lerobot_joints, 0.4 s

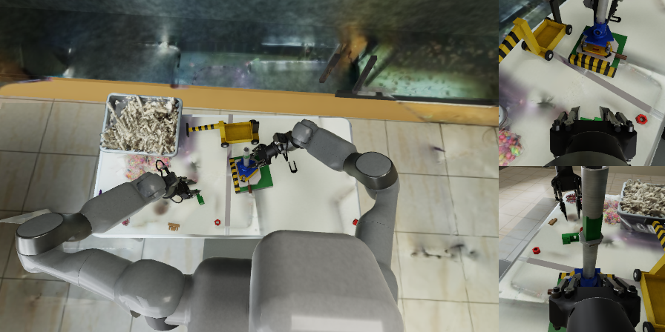R joints 11 71 -90 51 56 15 -52, 492 60 143, -21 68 -70, 95 30 1, 33. L joints 3 -18 73 -99 -51 20 14, 382 266 126, 28 -41 -87, -81 -59 2, 42. Camera 70 47 1388, 32 0 -95, 5 -100 1
{"right_j1.pos": 11.5, "right_j2.pos": 70.9, "right_j3.pos": -90.0, "right_j4.pos": 51.4, "right_j5.pos": 55.9, "right_j6.pos": 15.3, "right_j7.pos": -52.1, "right_grip.pos": 37, "left_j1.pos": 2.5, "left_j2.pos": -17.7, "left_j3.pos": 72.7, "left_j4.pos": -98.9, "left_j5.pos": -50.6, "left_j6.pos": 19.6, "left_j7.pos": 14.2, "left_grip.pos": 47}

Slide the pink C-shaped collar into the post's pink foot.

{"right_j1.pos": 11.5, "right_j2.pos": 70.9, "right_j3.pos": -90.0, "right_j4.pos": 51.4, "right_j5.pos": 55.9, "right_j6.pos": 15.3, "right_j7.pos": -52.1, "right_grip.pos": 0, "left_j1.pos": 1.7, "left_j2.pos": -16.0, "left_j3.pos": 72.8, "left_j4.pos": -100.9, "left_j5.pos": -50.8, "left_j6.pos": 23.5, "left_j7.pos": 13.7, "left_grip.pos": 45}
